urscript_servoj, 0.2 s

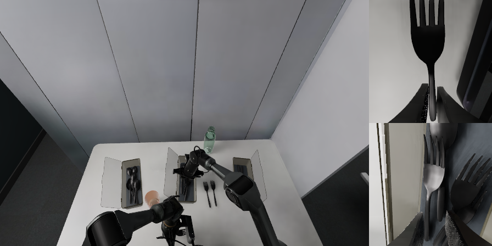R joints 33 137 -107 17 60 24, 386 8 46, -4 27 -96, 2 -96 -27, 21. L joints -57 101 -52 -7 58 30, 119 94 69, -18 14 -97, -97 -16 16, 6. Camera -62 36 976, 68 -4 -73, -5 -100 1
servoj([0.5735, 2.3835, -1.8643, 0.2946, 1.0387, 0.4108]) # right
rq_move(198) # right
servoj([-0.9866, 1.7660, -0.9134, -0.1170, 1.0062, 0.5273]) # left
rq_move(239) # left

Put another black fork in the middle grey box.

servoj([0.5754, 2.2420, -1.7614, 0.2333, 1.0631, 0.4610]) # right
rq_move(195) # right
servoj([-0.9868, 1.7576, -0.9427, -0.0963, 1.0236, 0.4754]) # left
rq_move(255) # left
